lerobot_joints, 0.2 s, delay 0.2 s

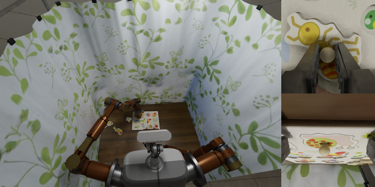R joints -65 106 -153 98 -49 -95 72, 404 -48 24, 71 -2 -71, 4 100 0, 66. L joints 157 -101 -91 -43 146 39 89, 569 38 29, 0 -31 -95, -100 2 -1, 11. Camera -125 61 1298, 62 -2 -78, -6 -100 -2
{"right_j1.pos": -65.5, "right_j2.pos": 106.0, "right_j3.pos": -152.9, "right_j4.pos": 98.1, "right_j5.pos": -49.4, "right_j6.pos": -94.9, "right_j7.pos": 71.9, "right_grip.pos": 78, "left_j1.pos": 157.3, "left_j2.pos": -100.5, "left_j3.pos": -91.1, "left_j4.pos": -43.3, "left_j5.pos": 146.5, "left_j6.pos": 39.5, "left_j7.pos": 89.4, "left_grip.pos": 13}

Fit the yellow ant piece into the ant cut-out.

{"right_j1.pos": -65.5, "right_j2.pos": 106.0, "right_j3.pos": -152.9, "right_j4.pos": 98.1, "right_j5.pos": -49.4, "right_j6.pos": -94.9, "right_j7.pos": 71.9, "right_grip.pos": 77, "left_j1.pos": 157.7, "left_j2.pos": -100.6, "left_j3.pos": -91.0, "left_j4.pos": -42.8, "left_j5.pos": 146.5, "left_j6.pos": 39.6, "left_j7.pos": 89.3, "left_grip.pos": 0}
